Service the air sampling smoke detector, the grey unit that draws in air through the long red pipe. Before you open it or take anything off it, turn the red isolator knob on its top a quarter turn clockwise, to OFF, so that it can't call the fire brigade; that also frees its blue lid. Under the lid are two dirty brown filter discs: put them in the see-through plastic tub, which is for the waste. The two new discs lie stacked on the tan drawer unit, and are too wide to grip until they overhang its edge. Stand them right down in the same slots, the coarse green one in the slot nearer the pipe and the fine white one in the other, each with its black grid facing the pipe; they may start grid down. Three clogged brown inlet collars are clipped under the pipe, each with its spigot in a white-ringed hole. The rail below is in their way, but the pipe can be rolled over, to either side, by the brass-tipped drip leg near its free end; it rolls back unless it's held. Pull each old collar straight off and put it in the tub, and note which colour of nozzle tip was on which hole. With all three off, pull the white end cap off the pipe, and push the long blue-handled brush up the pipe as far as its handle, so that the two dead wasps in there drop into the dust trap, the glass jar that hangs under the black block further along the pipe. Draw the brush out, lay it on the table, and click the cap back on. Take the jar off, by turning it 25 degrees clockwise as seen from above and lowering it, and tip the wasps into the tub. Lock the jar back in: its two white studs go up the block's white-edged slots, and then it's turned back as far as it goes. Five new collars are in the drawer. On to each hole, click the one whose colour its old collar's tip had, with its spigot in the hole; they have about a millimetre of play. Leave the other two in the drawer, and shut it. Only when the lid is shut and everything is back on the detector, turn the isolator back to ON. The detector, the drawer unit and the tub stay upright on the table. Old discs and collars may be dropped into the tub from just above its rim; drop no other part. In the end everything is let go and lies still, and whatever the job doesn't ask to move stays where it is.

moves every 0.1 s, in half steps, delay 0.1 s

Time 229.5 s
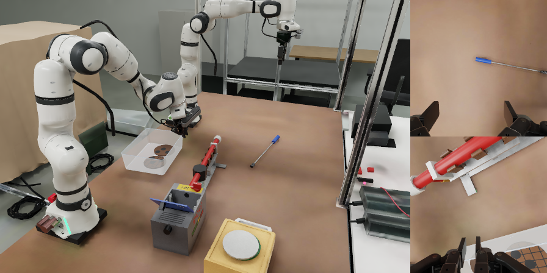C529 R485680573516595527430530435020e402556484 L607608662502600500463501407090e497557708

R706524295489570519500e582526480
R686524266489570519500e580530466
R658526247489568519500e578532455
R628526232489568517500e571532446
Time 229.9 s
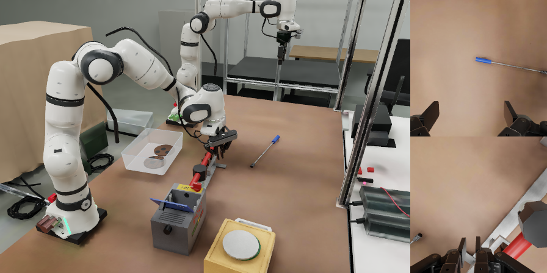C529 R526686522512598512403514481020e417562478 L607608662502600500463501407090e497557708

R594524233489564517500e562532441
R561520250492558515500e550530439
R534516277492550515500e539528441
R515516314492542511500e530524448
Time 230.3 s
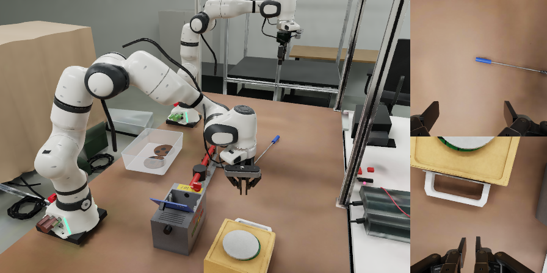C529 R540690466504600503403503525020e428567466 L607608662502600500463501407090e497557708

R504512367495532509500e520518461
R501506429497516506500e511510479
R501500478e505504495
hold
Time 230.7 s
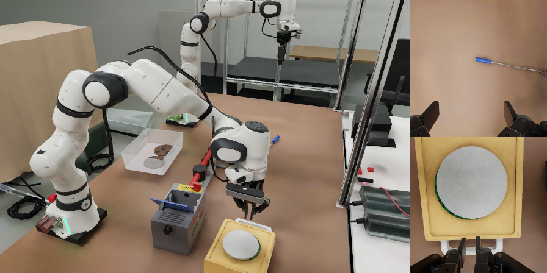C529 R540692448500600500408500539020e432570459 L607608662502600500463501407090e497557708

hold
R499500496
R499500496
hold
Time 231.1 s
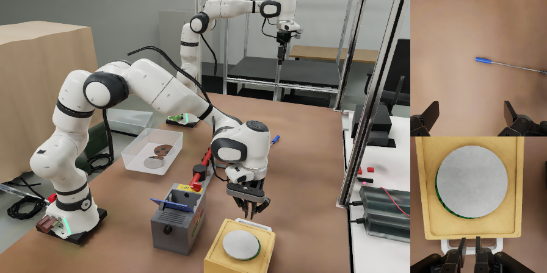C529 R540692448500600500408500539020e432570459 L607608662502600500463501407090e497557708

hold
hold
R502526500500500500480
R502552502500500500480
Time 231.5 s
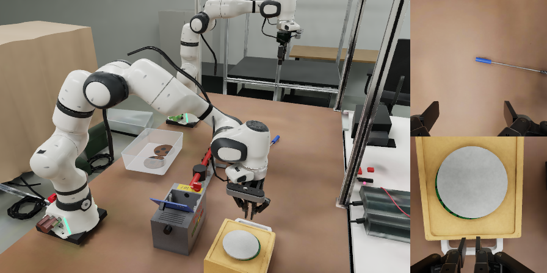C529 R540693448499600500408499539017e433571459 L607608662502600500463501407090e497557708

R504568501500500498483
R504562501500500498493
R502530500
R504510501
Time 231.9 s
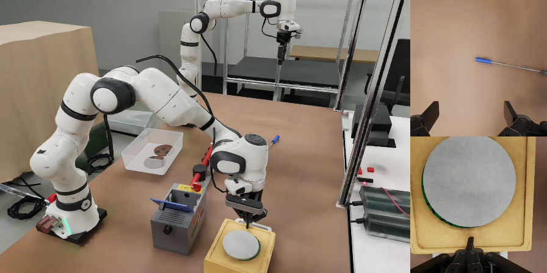C529 R540704448500600499408500539000e436574459 L607608662502600500463501407090e497557708

R497498481
R485500463
R477500450
R479498454
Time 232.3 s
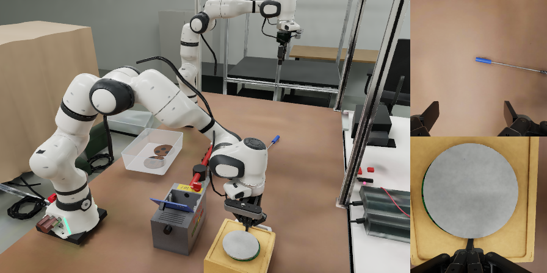C529 R538705443500600499408500539000e436574457 L607608662502600500463501407090e497557708

R482500461
R487502468
R490502474
R494500487
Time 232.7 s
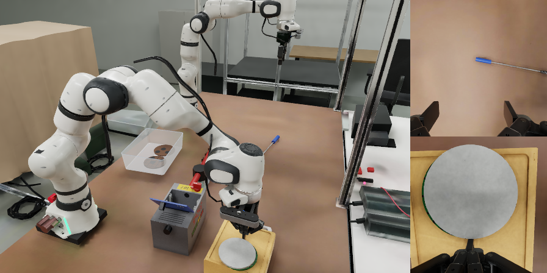C529 R535705435500600499408500539000e434573455 L607608662502600500463501407090e497557708

R494500489
R494500487
R495500483
R495500483
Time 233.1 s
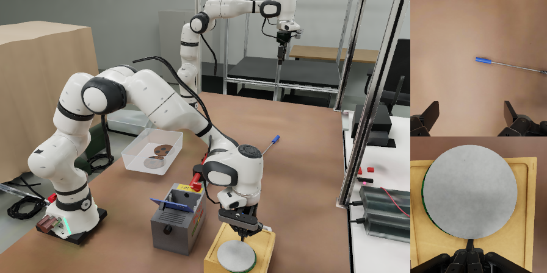C529 R533705431500600499408500539000e433573454 L607608662502600500463501407090e497557708

R494500487
R494502487
R496502489
R499502494
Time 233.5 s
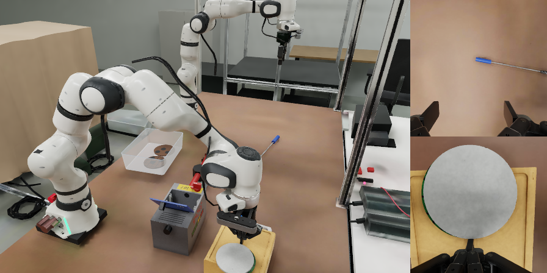C529 R532705429500600499408500539000e433572453 L607608662502600500463501407090e497557708

hold
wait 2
R500494502
R501486504
R501488504
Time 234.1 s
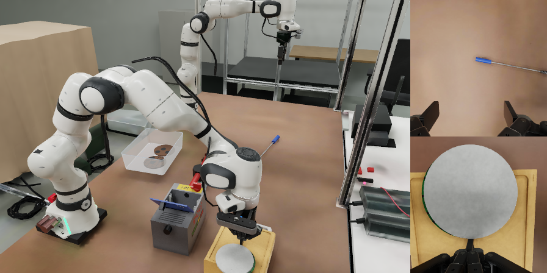C529 R533704429500600500408500539000e433572453 L607608662502600500463501407090e497557708

R500496502
R493502491
R491500482
R489498478
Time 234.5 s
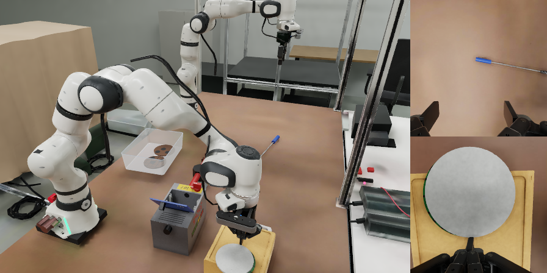C529 R532703428500600500408500539000e432572453 L607608662502600500463501407090e497557708

R489500478
R489500480
R489502480
R492502489
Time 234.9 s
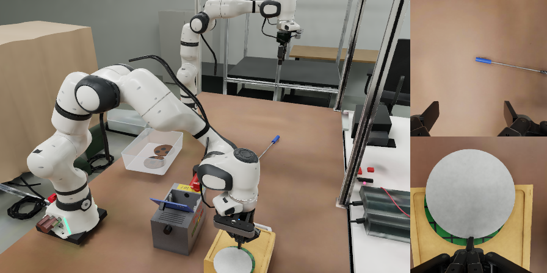C529 R529703423500600500408500539000e431571451 L607608662502600500463501407090e497557708

R497502495
R499484504
R501466506
R501452508
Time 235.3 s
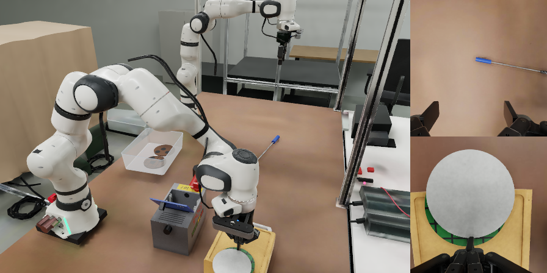C529 R529701423500600500408500539000e430570451 L607608662502600500463501407090e497557708

R501454508
R500478502
R500496500
R498504498
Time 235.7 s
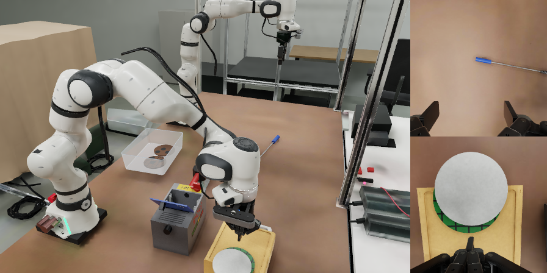C529 R529694424500600500408500539000e427567452 L607608662502600500463501407090e497557708

hold
hold
hold
R496496489510512504534
R489494478519524507534
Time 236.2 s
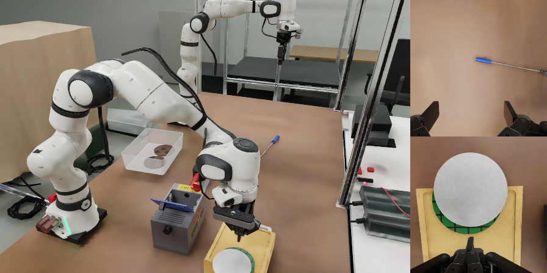C529 R529694424500600501409499541001e427568452 L607608662502600500463501407090e497557708

R486492470527528508531
R488492474527526506522
R490494484525526506512
R489492482525526508500
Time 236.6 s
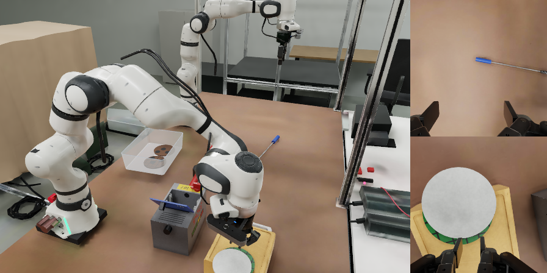C529 R525693417496598521421484560034e428571445 L607608662502600500463501407090e497557708

R489492478525528508500
R491492476525528508500
R489492478525526506500
R491492480525526506500
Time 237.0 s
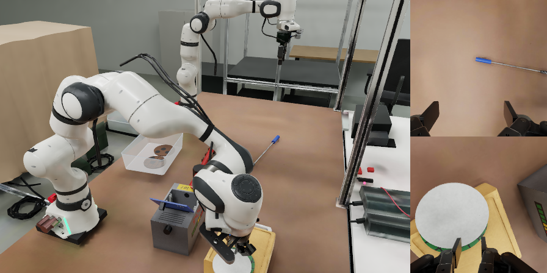C529 R522691412497592539437468570034e429574438 L607608662502600500463501407090e497557708

R489494478525528506500
R490494476525526508500
R491496476525526508500
R491494476525528506500
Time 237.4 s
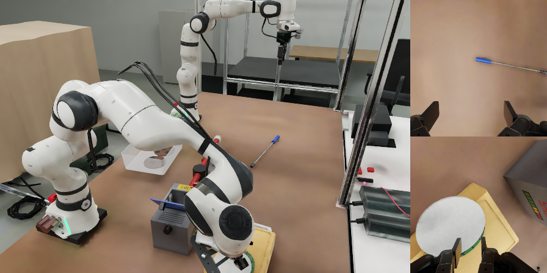C529 R520691408501585553452454575034e429577432 L607608662502600500463501407090e497557708

R489496478525528506500
R489496478525526506500
R493498477525526506500
R492500474525528506500
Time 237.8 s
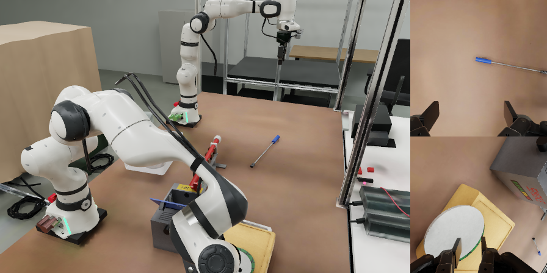C529 R517690402509574566471438573034e428581425 L607608662502600500463501407090e497557708

R490500474525528506500
R491498476525526506500
R491500476523526506500
R490502476523528506500
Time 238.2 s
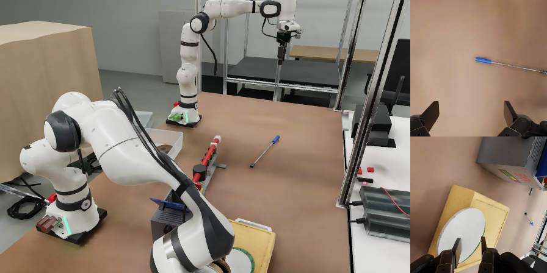C529 R514691397520562576490424565034e427586418 L607608662502600500463501407090e497557708

R490502476525528506500
R490502476525528506500
R498500486514516502500
R498498488512514502500
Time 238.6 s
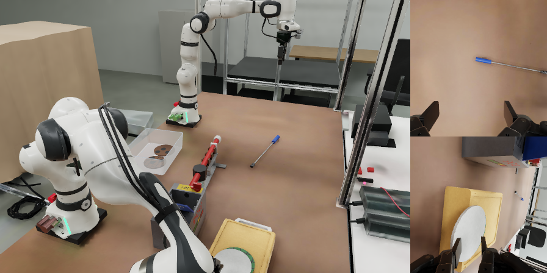C529 R511692391533551580506415552034e424589413 L607608662502600500463501407090e497557708

R500496490514516504500
R492500485516518502500
R494500489510510500500
R501498494508506499500
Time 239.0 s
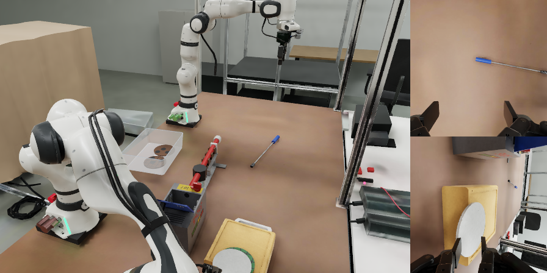C529 R510693389540544580514411543034e422590410 L607608662502600500463501407090e497557708

R503498492510510502500
R496500485512514502500
R492498485512514502500
R497496491508510501500
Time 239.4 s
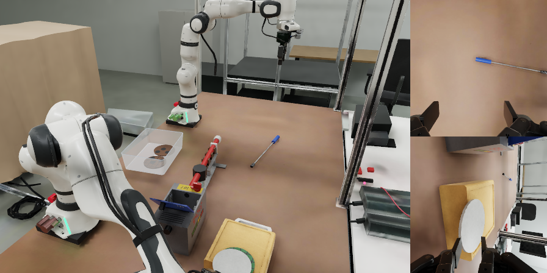C529 R509693386546539579519408534034e421591409 L607608662502600500463501407090e497557708

R504498499
R504498501
R504498501
hold
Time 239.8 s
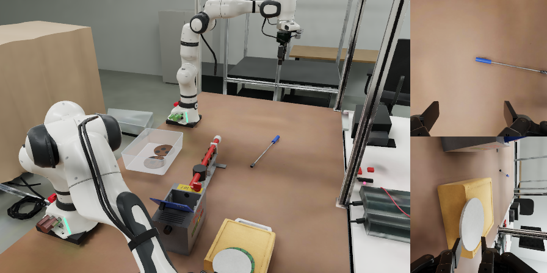C529 R509693386548538579520408533034e420591408 L607608662502600500463501407090e497557708

hold
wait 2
R503514505514500490500
R507530509527500482500
R507548507536500479500
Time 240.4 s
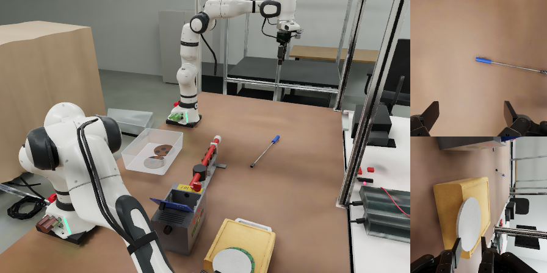C529 R510695388550528582515404523034e420597405 L607608662502600500463501407090e497557708

R509544505534498479500
R520524517523498483500
R524520526516498488500
R523508534507498495500
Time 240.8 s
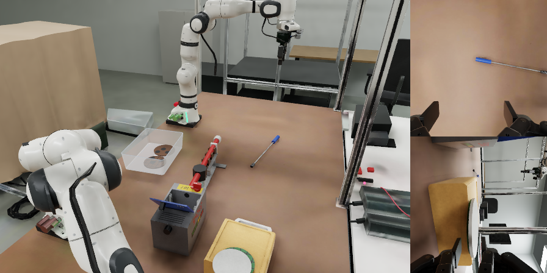C529 R513703392552505585502400504034e421614398 L607608662502600500463501407090e497557708

R521502532
R513498518
R505498509
R498500500502502500466
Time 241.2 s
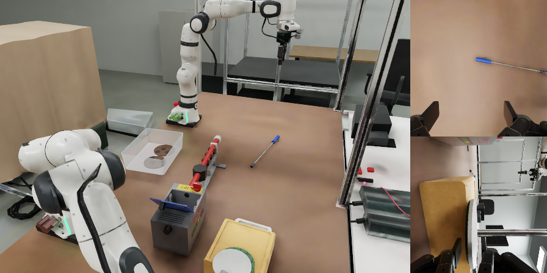C529 R516703396551504586502400504034e422615399 L607608662502600500463501407090e497557708

R498500498502502500466
R500500500500500500469
R502500500500500500479
R500500500500500500489
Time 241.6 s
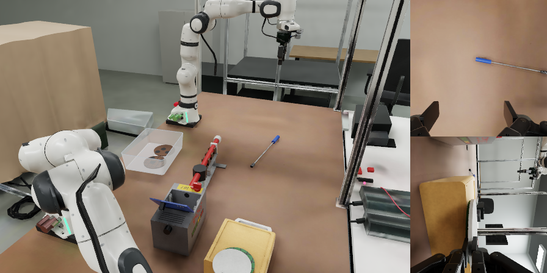C529 R516703396552504585502400503009e422615398 L607608662502600500463501407090e497557708

R500500500500500500493
R500478500490498496493
R500456500483498493493
R498440502479498495493
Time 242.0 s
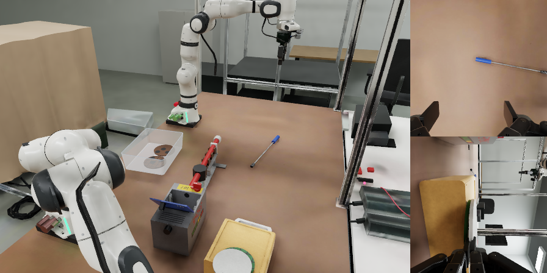C529 R516699395551508586499400509007e422611400 L607608662502600500463501407090e497557708

R497446504479498495493
R495476505488500496493
R497496504
R496508501
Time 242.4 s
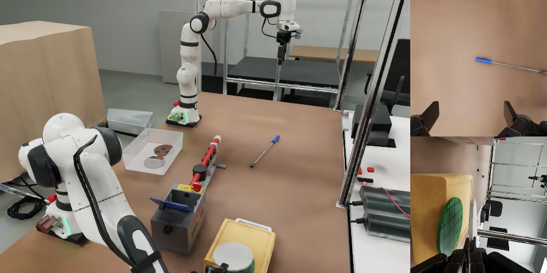C529 R516692396551515585497402519007e421600403 L607608662502600500463501407090e497557708

hold
R503496496
R502496498
hold
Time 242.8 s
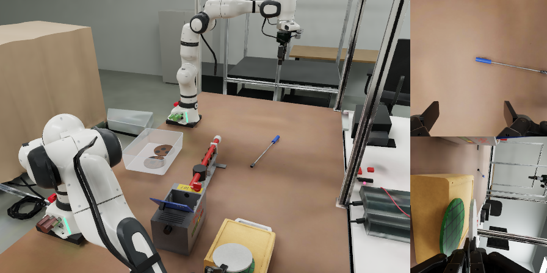C529 R516692396551515585497402519007e421600403 L607608662502600500463501407090e497557708

hold
hold
R496488516489490490493
R491476529479482481493
R490470537475478480493
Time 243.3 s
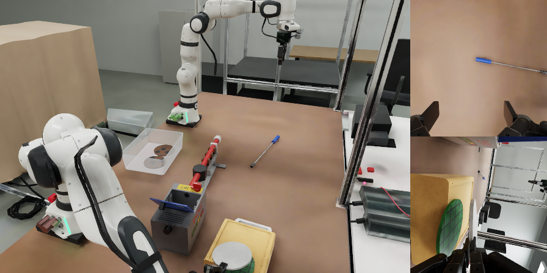C529 R516691398548516586490403523007e421599404 L607608662502600500463501407090e497557708

R489472535475480480493
R487478534475480480493
R489476535475480480493
R491474535475480478493
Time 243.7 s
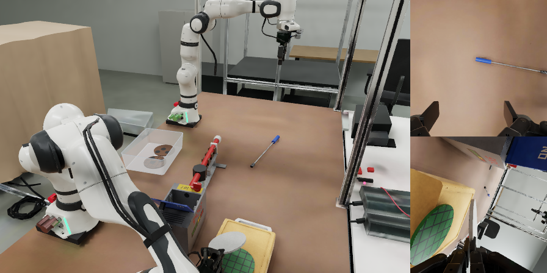C529 R514684406537526589468414539007e421590410 L607608662502600500463501407090e497557708

R489476535475480478493
R487478534475480480493
R487476534475480480493
R489474535475480478493
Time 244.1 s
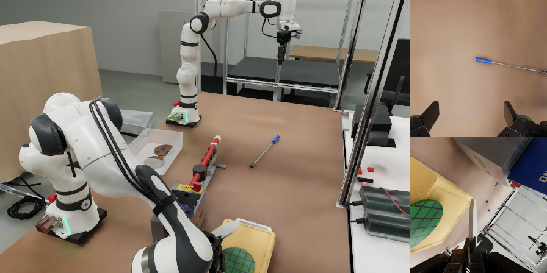C529 R512679412529536589450426546007e421583415 L607608662502600500463501407090e497557708

R487476532475480478493
R487478532475480480493
R489476535475480480493
R489478535475478478493
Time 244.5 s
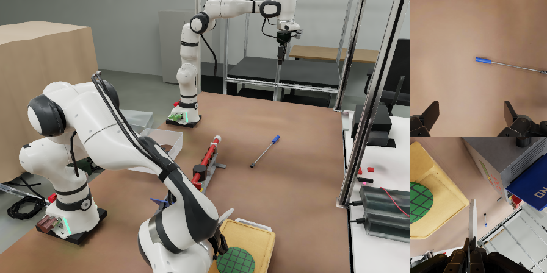C529 R510672421522549585430447548007e417573424 L607608662502600500463501407090e497557708

R487480532475478478493
R485480530475478480493
R485480532477478480493
R485482532477476480493
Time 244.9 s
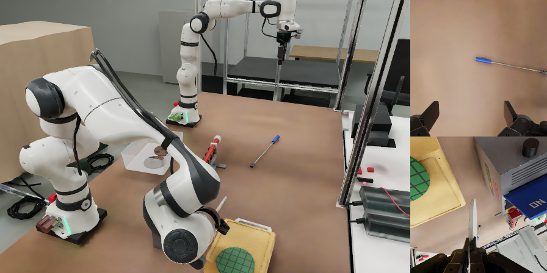C529 R507667428517560578415468543007e413565433 L607608662502600500463501407090e497557708

R484486528479474481493
R482486528478474483493
R482486528478474483493
R482488528478472483493
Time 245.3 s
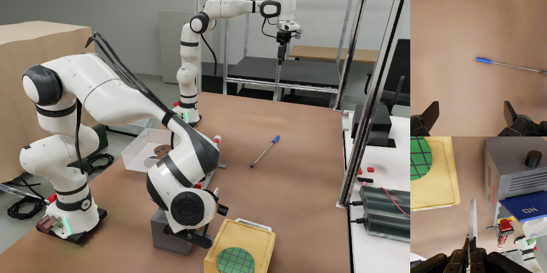C529 R504663434511569571405487528007e408560441 L607608662502600500463501407090e497557708

R482490528478472483493
R482492526480472483493
R480492525480472485493
R480494525480470485493
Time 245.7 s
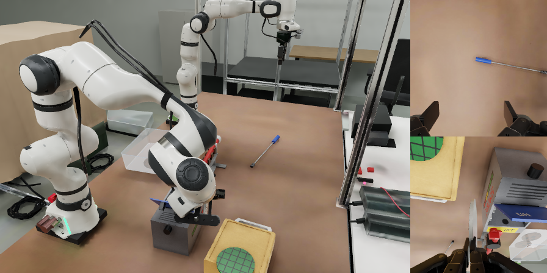C529 R500661440506578563400502508007e403555448 L607608662502600500463501407090e497557708

R480496523480468485493
R478496523480468487493
R479496521480468487493
R478498523482468487493
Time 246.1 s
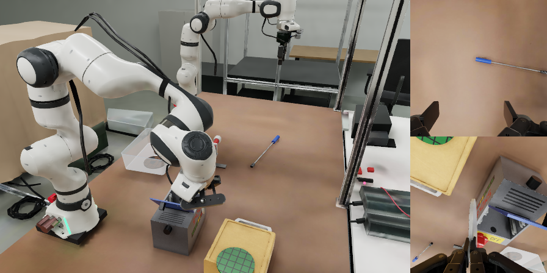C529 R497659445501584554402511486007e398553454 L607608662502600500463501407090e497557708

R477500521481468489493
R477502519481468489493
R479500521481468489493
R477502521483468491493
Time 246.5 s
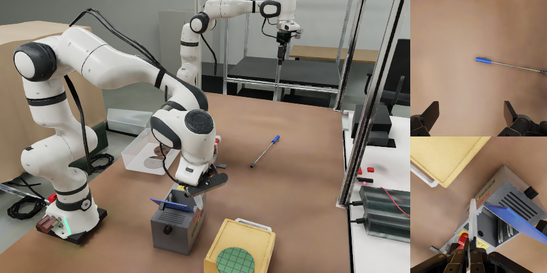C529 R492659450497591542409516460007e393551460 L607608662502600500463501407090e497557708

R477502519481466491493
R477502517481466491493
R477502517481468489493
R477502519483466491493
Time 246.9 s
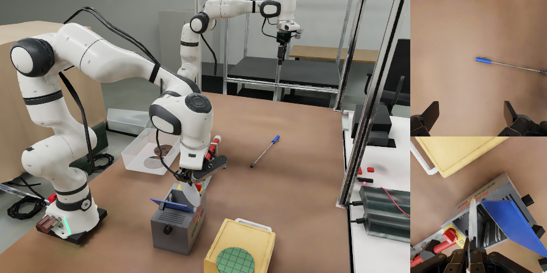C529 R487659456494596528426514435007e385550467 L607608662502600500463501407090e497557708

R477502517483466491493
R479502519481466491493
R479502517481466489493
R479502517483470491493
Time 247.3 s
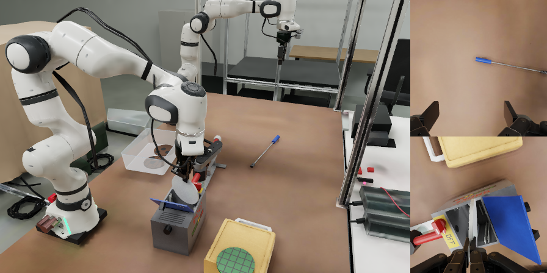C529 R483659460494598516443510418007e379550471 L607608662502600500463501407090e497557708

R484502512487476492493
R487502508489480494493
R493500503493488495493
R495500503494490497493
